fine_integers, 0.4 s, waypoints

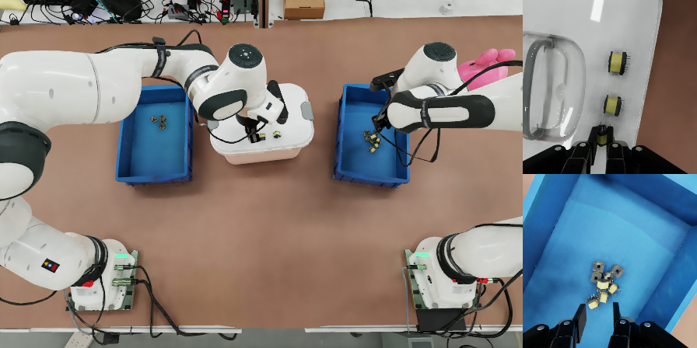R 414 -379 121, 0 0 -100, 36 -93 0, 33. L 359 59 177, 0 1 -100, -97 -26 0, 14. Camera -87 23 1040, 35 0 -94, 0 -100 -1
41448,-37916,12119,30866,5729,-32,3305,35917,5890,17739,-24917,19070,113,1419

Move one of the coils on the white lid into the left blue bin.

41455,-37900,12095,30869,5735,-8,3273,39032,12550,23891,-24595,19642,83,28
